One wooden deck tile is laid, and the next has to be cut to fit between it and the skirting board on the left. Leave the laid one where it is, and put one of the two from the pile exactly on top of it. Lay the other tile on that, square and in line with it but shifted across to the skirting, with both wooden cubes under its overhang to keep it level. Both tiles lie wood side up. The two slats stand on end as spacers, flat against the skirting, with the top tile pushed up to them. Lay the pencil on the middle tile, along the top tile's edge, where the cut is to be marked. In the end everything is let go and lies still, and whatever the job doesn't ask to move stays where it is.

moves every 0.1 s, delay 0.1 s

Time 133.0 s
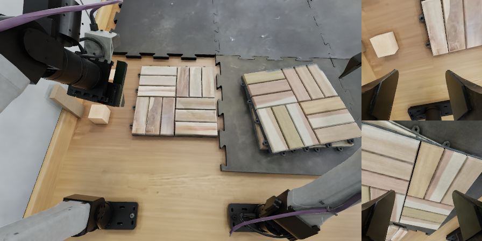C566 R629609320519597514541505409087 L453601310511590542596501473071

R530522503496519498500
R528521502496518499500
R522519499496515499500
R515519496495511501500
R510518493495508502500
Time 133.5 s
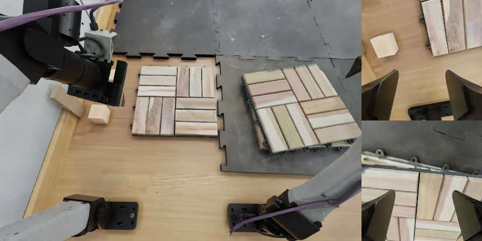C566 R639615324524597511524505403087 L453601310511590542596501473071

R510517494496506502500
R508517493495505502500
R508516494496504502500
R507515495496504502500
R506515495496504502500
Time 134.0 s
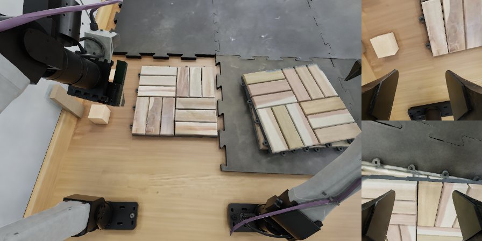C566 R642619324523597509521504402087 L453601310511590542596501473071

R506515495496504502500
R504514494496503502500
R503511494497503502500
R503509494497503501500
R502509494497503501500
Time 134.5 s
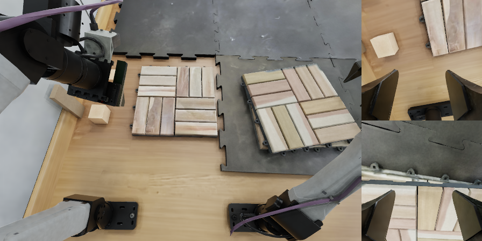C566 R643621324522597508520503402087 L453601310511590542596501473071

R502509494497503502500
R501509493496503502500
R501508494497503502500
R501506496497502501500
R500501497
R500498498
R500498498
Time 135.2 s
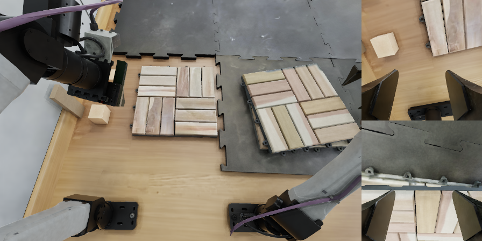C566 R644624323521598505517502402087 L453601310511590542596501473071

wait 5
R500505501
R501510501500500502500
R502515501500500503500
R502519501500500504500
R503521502500499504500
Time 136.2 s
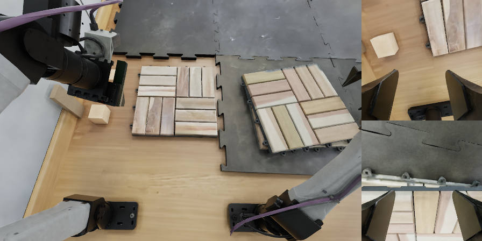C566 R644625322520598503517500401087 L453601310511590542596501473071

R503519503501499504500
R502513505502499503500
R501507507503498502500
R496502507504498503500
R492500506504498505500
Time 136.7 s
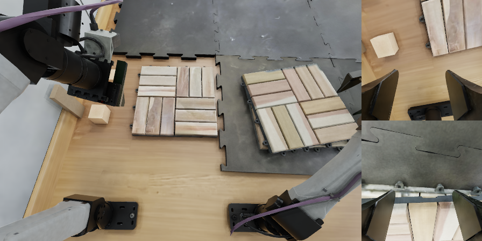C566 R645631321517599500516497401087 L453601310511590542596501473071

R487500505503498506500
R484501503503498508500
R479501500502500507500
R475501498502501506500
R472497497502503504500
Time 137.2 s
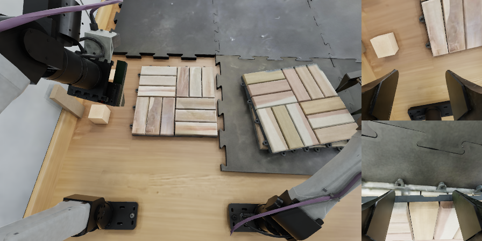C566 R642633320513599500515498401087 L453601310511590542596501473071

R469491498504504503500
R459491497503505504500
R449491496502506505500
R444491499502506505500
R442491502503506504500
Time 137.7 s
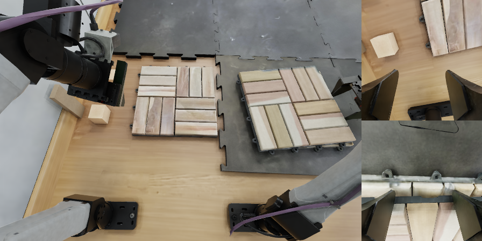C566 R635633316514599499508498400087 L453601310511590542596501473071

R442492504504506504500
R442491505504506504500
R443492506504505505500
R443492507505505505500
R443492507505505505500
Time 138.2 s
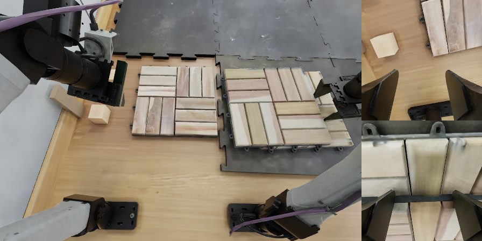C566 R618633315514599497501497400087 L453601310511590542596501473071

R442491508505505505500
R441491509505504505500
R441492510505503506500
R442492510505503506500
R442492510505503506500
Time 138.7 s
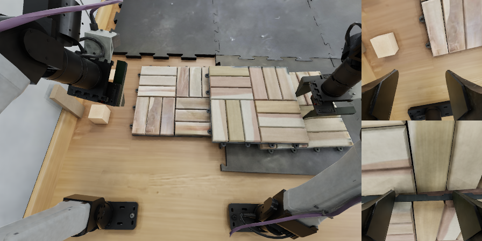C566 R603633317515599497497497400087 L453601310511590542596501473071

R442493509505502506500
R441494509505502507500
R441495508504501508500
R443494509504501507500
R445492508504500507500
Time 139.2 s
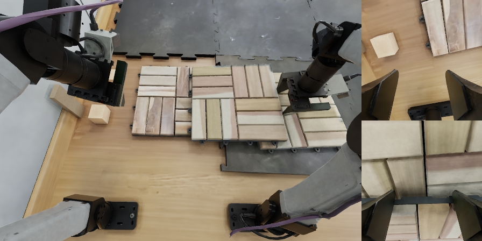C566 R587633321516599498496498400087 L453601310511590542596501473071

R448491506504500507500
R455491502503500507500
R460491500503500507500
R464491499502500507500
R466491498502499507500
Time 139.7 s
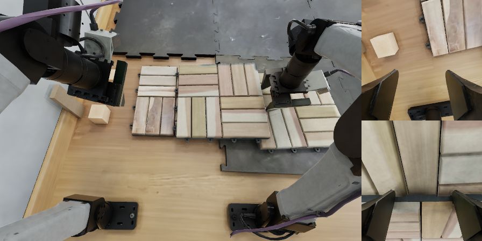C566 R575633325516599500497500400087 L453601310511590542596501473071

R469492497502499507500
R470492497502499507500
R471492496502499507500
R470491496501499508500
R469492495501499508500
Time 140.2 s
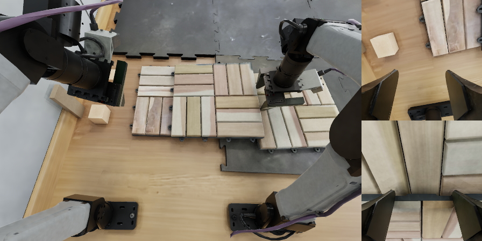C566 R571632326516599500497501400087 L453601310511590542596501473071

R469491495501499508500
R471491495501499508500
R474491494501499508500
R476492494501499508500
R477492494501499508500
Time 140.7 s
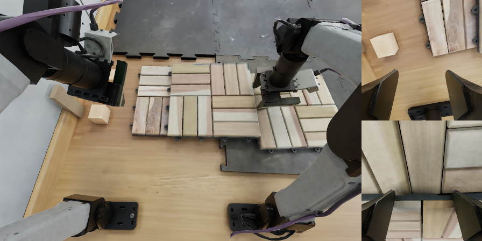C566 R569632326516599500497501400087 L453601310511590542596501473071

R477492494501499508500
R477492494501499508500
R479492494501499507500
R484494495501498506500
R491496496500499505500
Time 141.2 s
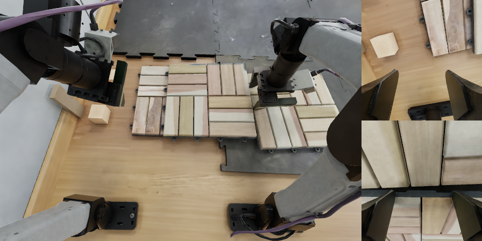C566 R564631325512599501497502400087 L453601310511590542596501473071

R499499498
R508501500
R510502500500500496500
R510502501500500496500
R509502501500500497500
R509502501500500497500
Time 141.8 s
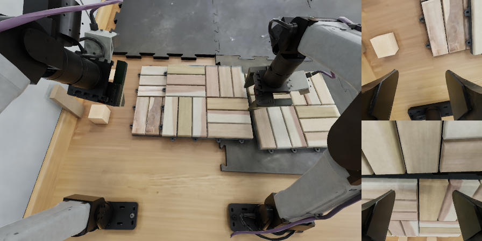C566 R560630325506600502498502400087 L453601310511590542596501473071

R507502501500500497500
R505502501
R502502501
R501501501
hold
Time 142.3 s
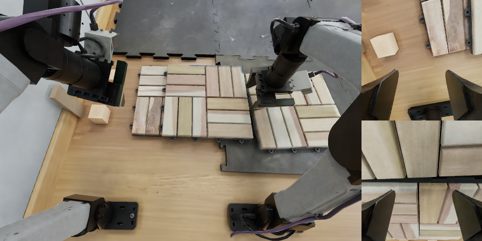C566 R562630324508600501497501400087 L453601310511590542596501473071

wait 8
R504501498
R509501495
R513502492500501501500
R515501491501501502500
R510502497503500502500
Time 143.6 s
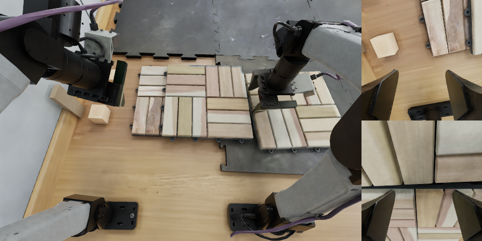C566 R565632322509600499497499400087 L453601310511590542596501473071

R503503503505500501500
R497503507506499501500
R494503507506499501500
R492506506505500501500
R491509505504500502500
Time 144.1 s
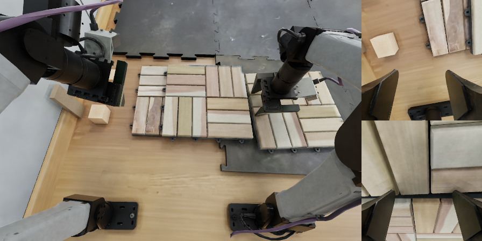C566 R567634321509600501496501400087 L453601310511590542596501473071

R491509504502500502500
R491509504
R491509504
R491509504
R487509505
R484509505
R480509505
R477509505501501503500
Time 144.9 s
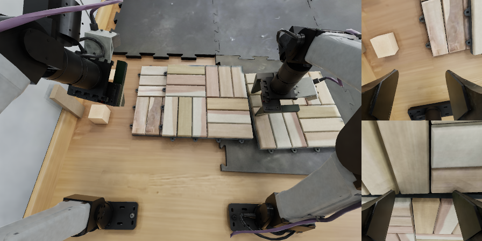C566 R567634321511599502498502400087 L453601310511590542596501473071

R471509505501502504500
R466509504501502505500
R467509503501503505500
R464507501500502506500
R467506500499502507500
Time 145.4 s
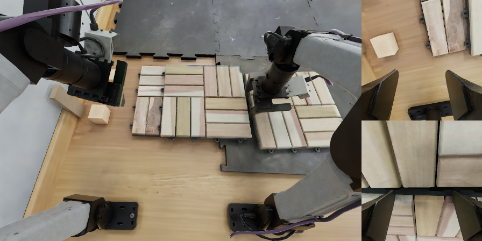C566 R562635323514599504498505400087 L453601310511590542596501473071

R471505500499501508500
R484505499499501508500
R494505499499501508500
R500504498499501508500
R505504498499501508500
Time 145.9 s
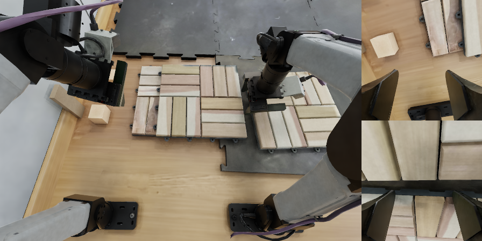C566 R559635324513599505498505400087 L453601310511590542596501473071

R497503494498502507500
R487502491497503506500
R477502489497504505500
R472500489497506505500
R469499491498507505500
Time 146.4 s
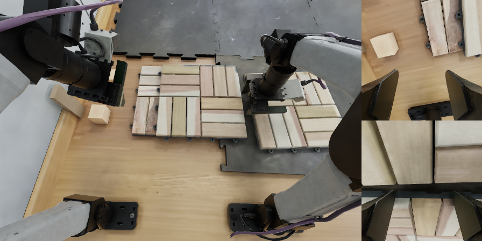C566 R559636322510599503496503400087 L453601310511590542596501473071

R466497493499508506500
R462496497499506506500
R461494500499504507500
R462494504499502507500
R463494508499499508500
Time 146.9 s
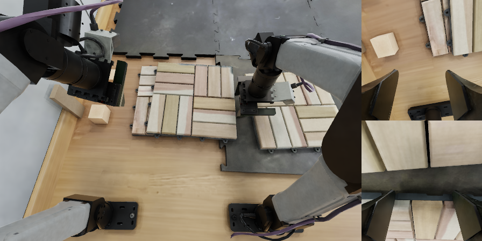C566 R552637321512599502492503400087 L453601310511590542596501473071

R466494511499497507500
R469496512499496507500
R474497508499497507500
R474497506499497507500
R474498505499497507500
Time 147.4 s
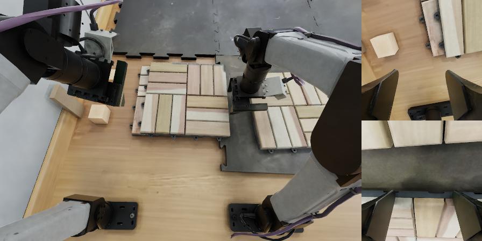C566 R546636324512599502495503400087 L453601310511590542596501473071

R472498506499497507500
R471498505499497507500
R471498503499498507500
R471498502498498507500
R473498501498499508500
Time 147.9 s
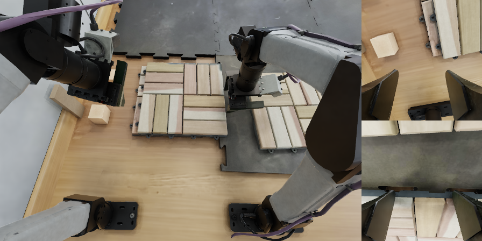C566 R543636326512599503497503400087 L453601310511590542596501473071

R476499500498499508500
R478499499498500508500
R478499499498500507500
R478499499498500507500
R479499499498500508500
R481499499498500507500
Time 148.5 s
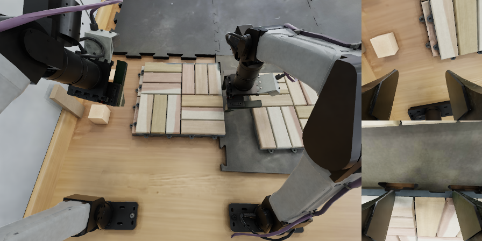C566 R541635326512599503498503400087 L453601310511590542596501473071

R485500499498500507500
R489500498498500505500
R494500498499500504500
R497499499
hold
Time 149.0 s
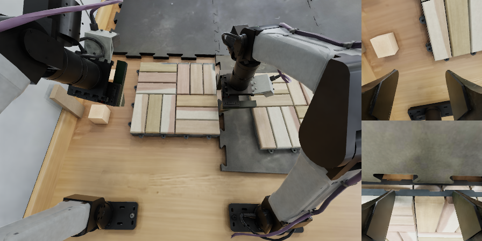C566 R537635326506600502498502400087 L453601310511590542596501473071

hold
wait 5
R512497499
R523493499
R535484499502495500500
R545474498505490500500
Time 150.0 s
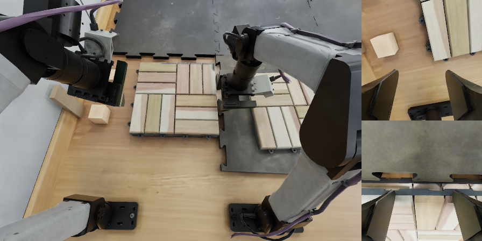C566 R537635326502600501498501400087 L453601310511590542596501473071

R551464499509484499500
R550455499513479500500
R548457497514476499500
R549463497515474499500
R553474497515474498500
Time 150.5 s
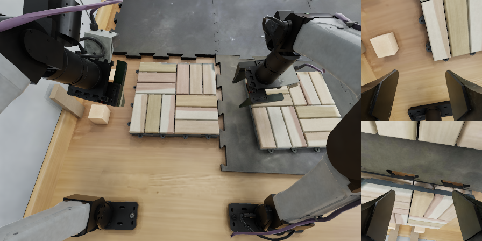C566 R550626326494599509514510401087 L453601310511590542596501473071

R556481497516474497500
R543486499513481496500
R543489501515481495500
R546490502517480494500
R541491502515484494500
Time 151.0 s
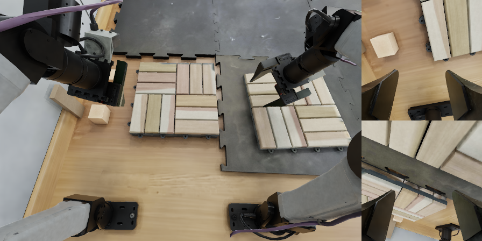C566 R565621324484597519539523411087 L453601310511590542596501473071

R548492501516484493500
R549492501517481493500
R541493502515484493500
R548493503517484492500
R550494504518483492500
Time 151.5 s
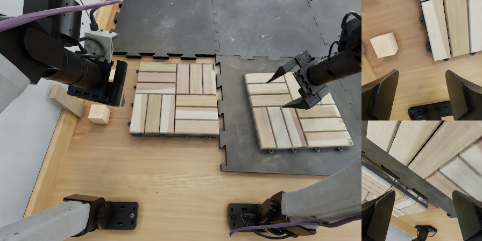C566 R579619323478593529554536424087 L453601310511590542596501473071

R544495506516485492500
R550497506516485491500
R551500505516483491500
R544500504514486492500
R549500501515486492500
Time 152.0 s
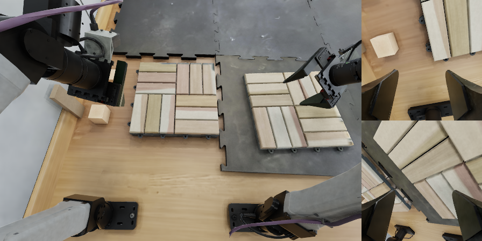C566 R592618324473587540567547443087 L453601310511590542596501473071

R550499500516484491500
R543499501513487492500
R546500498513486491500
R546500495514485492500
R538501495511487493500
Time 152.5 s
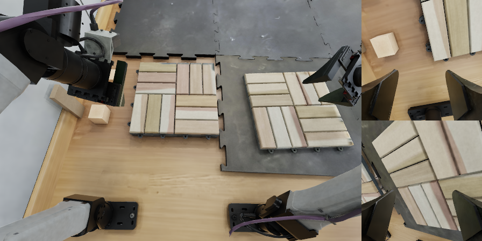C566 R606617326469580551577552464087 L453601310511590542596501473071

R543502492512488492500
R544501492513486492500
R537500494511488493500
R538503492511489493500
R532505490510490493500
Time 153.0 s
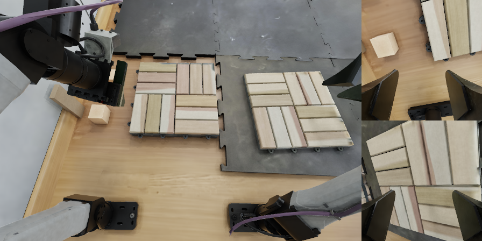C566 R619616326466573559584552484087 L453601310511590542596501473071

R533505491510490493500
R529505490508493494500
R522509491505495495500
R514513491502497497500
R512515492501498497500
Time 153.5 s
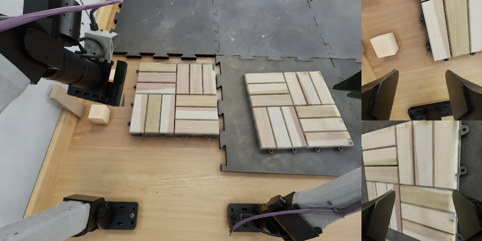C566 R628617326462567564587549501087 L453601310511590542596501473071

R512515492
R513516492
R514518491500501497500
R514520491499502497500
R515520491499502497500
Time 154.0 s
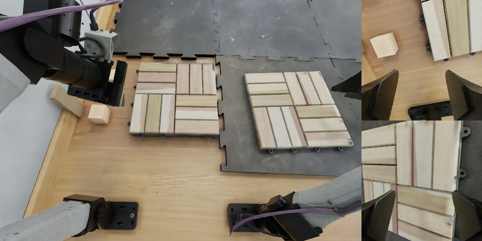C566 R628619326460566564587548505087 L453601310511590542596501473071

R514518492499502497500
R514515492499502497500
R513514492499502497500
R513514491499502498500
R513514491499502498500
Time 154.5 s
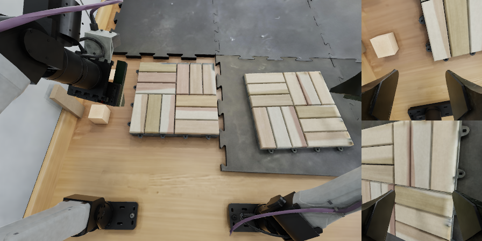C566 R628620326460566564588548505087 L453601310511590542596501473071

R511512492498502498500
R507508496
R503503499
R502502499
R501502499
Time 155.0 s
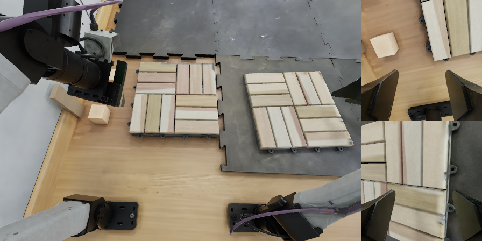C566 R631623324462566565588547504087 L453601310511590542596501473071

hold
hold
hold
hold
hold
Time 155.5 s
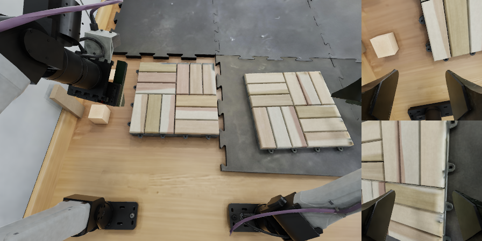C566 R632624323463568564589546503087 L453601310511590542596501473071

R499504500 L515502502500499498515
R498509500 L529504504500498496515
R497512500 L537505506500497495509
R497513500 L540505509502494494500
R498512502 L540504512503492493500
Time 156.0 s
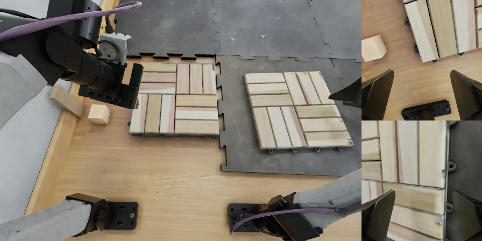C566 R631627323463568563588547502087 L462603309515591539595497470086

R498511503 L539503513504492493500
R495507503 L540504514504491492500
R492504503 L541503514504491492500
R490501503 L540502515504491492500
R488496502 L542502515504491492500
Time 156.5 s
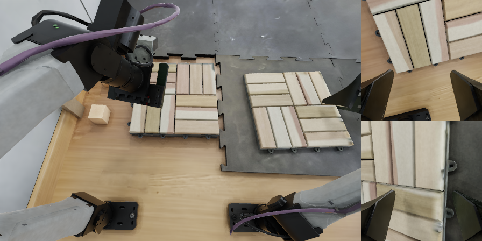C566 R630632323462568563588547503087 L478606310520590540596490475086

R487490501502502499500 L544500517504491491500
R484490500 L543497518505492491500
R479490499500503501500 L545494520506492490500
R476489498500503502500 L547493520507491490500
R475489497499503503500 L546492520507492490500
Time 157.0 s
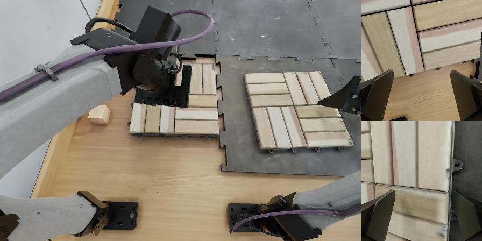C566 R628633322465568565590543503087 L494610311523589539597484480086

R471489496498503505500 L547493520506492490500
R466488494498503507500 L547493521506492489500
R463487493497503509500 L546493520506492490500
R459487492497503511500 L548494519505492489500
R457487492497504512500 L550493519505492489500
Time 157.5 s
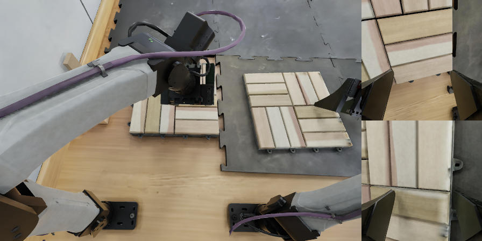C566 R626634321472569567593536502088 L510613313528587541596476485086

R456486492497503513500 L548493519505492489500
R455486492497503514500 L548493518505493489500
R455486493497503514500 L549494518505493489500
R455486493498503513500 L548493518505493489500
R459486494498502514500 L549494518505493489500
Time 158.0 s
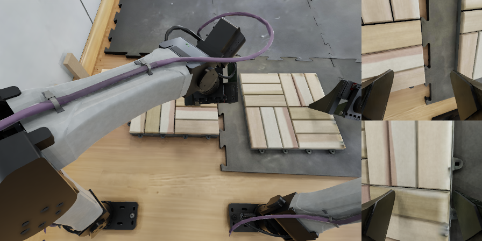C566 R621634319475569567594535499088 L527615316533584543594469490086

R465486496498501513500 L550495518504493489500
R470486498499501513500 L547495518504493489500
R470486498499500513500 L541504516504494490500
R470486498499500512500 L534510513504495492500
R470486498499500512500 L527510513504495493500
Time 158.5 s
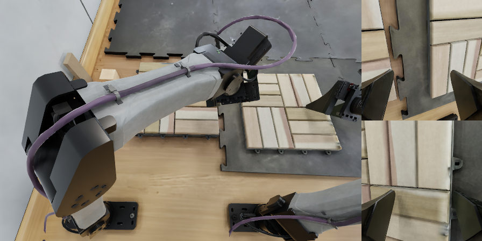C566 R618634319475570567593536497088 L542619318537582544592462494086

R472487497499500512500 L523510512505496494500
R478488498500499510500 L519507512505497494500
R486491498501499507500 L516506512505497495500
R493494499501499504500 L513509510504497496500
R497496500 L510511508503498498500
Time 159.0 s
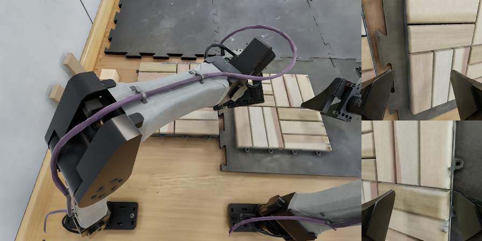C566 R612631318469568566589545495088 L548624319539580546591459495086

R500498501 L507511506503498498500
R501498501 L505511505502498498500
R502499501 L505512505502498498500
R502499501 L505512505502498498500
R503499501 L505511505502498498500
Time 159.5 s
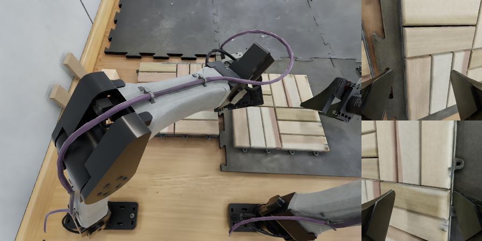C566 R610631318467568566588547496088 L548627319539579546591458495086

R503499501 L504509505502498499500
R503499501 L504506505502498499500
R502499501 L504504505502498499500
R502499501 L504504505502499498500
R502499502 L504504505502499498500
